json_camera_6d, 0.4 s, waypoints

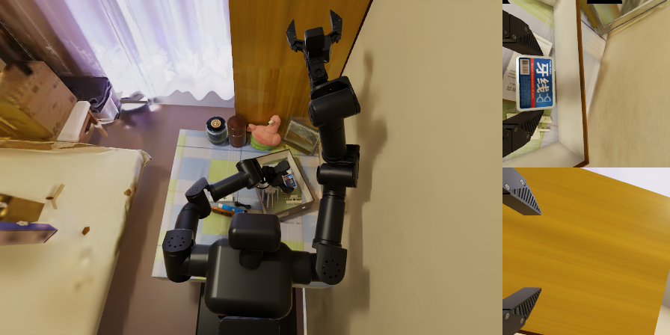R 189 -484 853, -5 -94 34, 97 -13 -22, 108. L 210 80 1475, 61 19 77, 28 86 -43, 85. Camera 1429, 2 -45 -89
{"right": {"position": [0.189, -0.484, 0.853], "rotation": [-0.248, -0.315, -0.916, 0.967, -0.130, -0.217], "gripper": 0.108}, "left": {"position": [0.210, 0.080, 1.475], "rotation": [0.743, -0.479, -0.468, 0.282, 0.858, -0.429], "gripper": 0.085}}

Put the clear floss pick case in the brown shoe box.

{"right": {"position": [0.189, -0.484, 0.853], "rotation": [-0.249, -0.313, -0.917, 0.967, -0.130, -0.218], "gripper": 0.108}, "left": {"position": [0.210, 0.088, 1.492], "rotation": [0.746, -0.484, -0.457, 0.287, 0.853, -0.435], "gripper": 0.098}}
